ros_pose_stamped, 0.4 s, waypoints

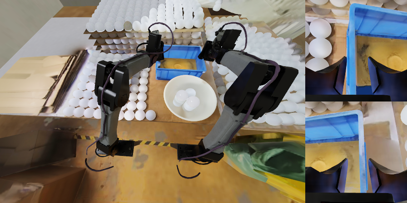R 616 -310 132, 87 3 -49, -5 -99 -15, 44. L 615 6 126, 88 -15 -44, -5 -97 22, 44. Camera 56 6 564, 40 4 -91, 6 -100 -2
right_pose: {position: {x: 0.6163, y: -0.3100, z: 0.1317}, orientation: {x: -0.860, y: 0.059, z: -0.504, w: 0.051}}
right_gripper: {position: 0.0436}
left_pose: {position: {x: 0.6153, y: 0.0055, z: 0.1255}, orientation: {x: 0.848, y: 0.037, z: 0.517, w: 0.110}}
left_gripper: {position: 0.0444}

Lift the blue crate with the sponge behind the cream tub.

right_pose: {position: {x: 0.5916, y: -0.3042, z: 0.1617}, orientation: {x: -0.873, y: 0.034, z: -0.483, w: 0.048}}
right_gripper: {position: 0.0445}
left_pose: {position: {x: 0.5873, y: 0.0226, z: 0.1398}, orientation: {x: 0.868, y: 0.021, z: 0.496, w: 0.035}}
left_gripper: {position: 0.0452}
